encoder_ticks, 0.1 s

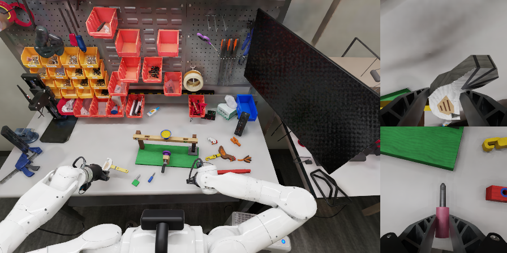R joints 33 -28 -28 -139 160 22 -68, 344 -136 49, 39 8 -92, 20 -98 0, 16. L joints -126 -35 135 -129 86 -33 9, 379 357 93, 57 -11 -82, 38 92 14, 34. Camera -81 -61 1046, 62 -2 -78, 0 -100 3
2428,1733,1726,463,3864,2301,1272,16,613,1650,3589,583,3026,1671,2148,34

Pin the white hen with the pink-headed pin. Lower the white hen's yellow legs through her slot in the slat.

2428,1733,1726,463,3864,2301,1272,0,587,1632,3555,556,3055,1683,2153,0
